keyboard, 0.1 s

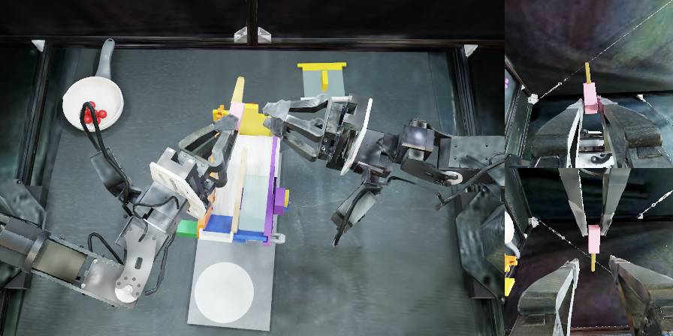R 19 530 262, -97 0 24, 0 -100 -1, 31. L -32 528 249, 48 0 88, -2 -100 1, 12. Camera 868, -1 94 35, 100 1 0

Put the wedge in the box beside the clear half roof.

R> x1 L> x12
